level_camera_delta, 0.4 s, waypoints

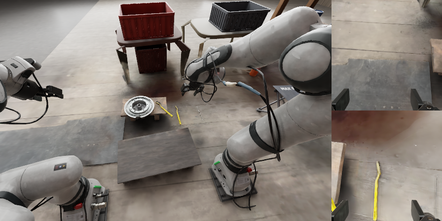R 157 636 652, -24 96 10, 95 22 20, 89. L -522 426 418, -7 87 48, 99 -1 16, 89. Camera 821, 0 78 63, 100 0 0

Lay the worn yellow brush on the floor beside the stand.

R449629469484503496500
